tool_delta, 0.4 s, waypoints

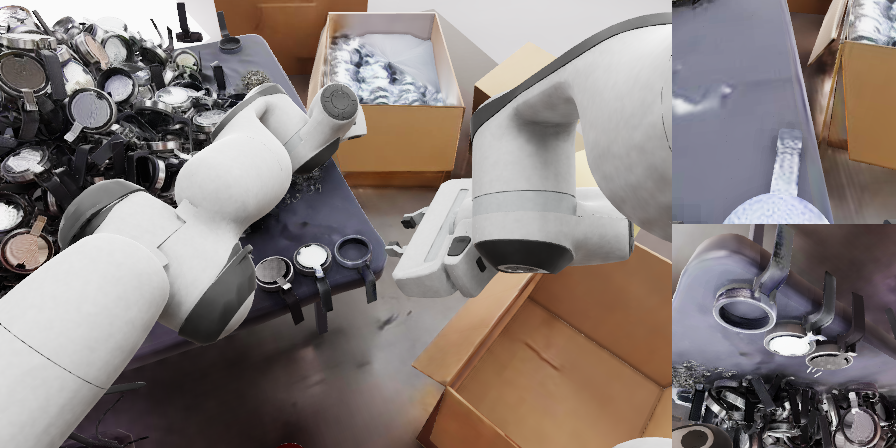R 94 511 387, -72 57 39, -48 0 -88, 44. L -52 675 793, -20 79 58, 96 4 27, 77. Camera 696, -1 78 62, 100 1 0

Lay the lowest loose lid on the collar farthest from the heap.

R500500500500500500501 L495500509498500499501
